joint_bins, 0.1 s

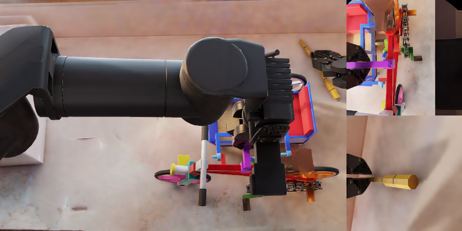R joints 99 -137 -47 -61 76 6 -7, 622 -308 19, 64 29 -71, -41 91 0, 7. L joints -91 9 -99 -98 -6 0 -82, 349 -97 200, 0 2 -100, -2 100 2, 12. Camera 159 0 909, 32 6 -94, 2 -100 -6

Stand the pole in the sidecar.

128 128 128 128 128 128 128 0 129 128 127 129 128 128 129 0
